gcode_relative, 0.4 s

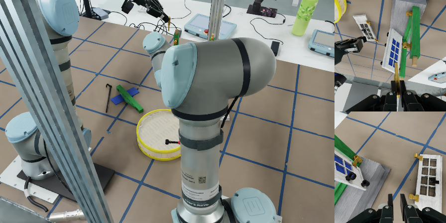R 509 -36 153, 47 -34 -82, -80 -57 -22, 15. L 629 128 344, 8 -76 -64, 96 23 -15, 9. Camera -367 -279 928, 63 26 -73, 37 -93 0

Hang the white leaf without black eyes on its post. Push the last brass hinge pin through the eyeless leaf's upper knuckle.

T1 G91 G1 X0.1 Y1.0 Z0.2 A-0.1 B-0.1 C0.1 S0.0
T2 G91 G1 X0.6 Y-0.4 Z0.2 A0.1 B-0.1 C-0.1 S0.0
